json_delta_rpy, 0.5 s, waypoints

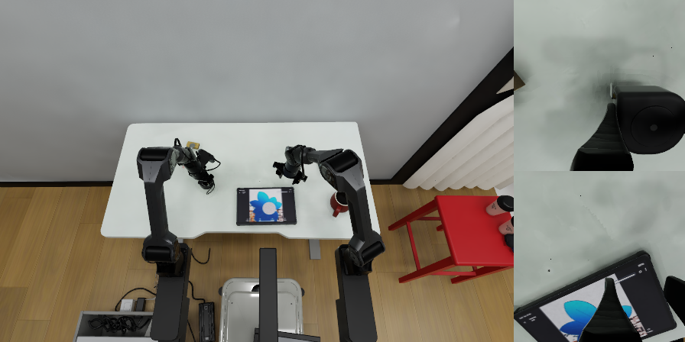R 348 -111 89, 6 3 -100, -46 -89 -6, 52. L 361 240 48, 1 -25 -97, -61 -77 19, 60. Camera -194 20 1196, 46 0 -89, 0 -100 0

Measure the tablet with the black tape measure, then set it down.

{"right": {"position": {"x": -33.9, "y": 86.2, "z": 13.1}, "rotation": {"roll": -8.0, "pitch": -8.9, "yaw": 54.9}}, "left": {"position": {"x": -17.9, "y": -17.9, "z": 25.2}, "rotation": {"roll": -1.9, "pitch": 23.8, "yaw": 35.1}, "grip": 0.49}}
